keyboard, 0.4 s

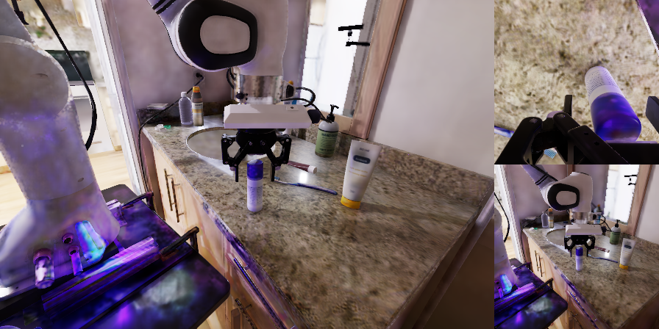R 21 244 418, 0 100 0, -100 0 -6, 74. Camera 325, 1 45 89, 100 -2 0

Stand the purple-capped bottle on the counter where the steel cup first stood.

> r1 x39
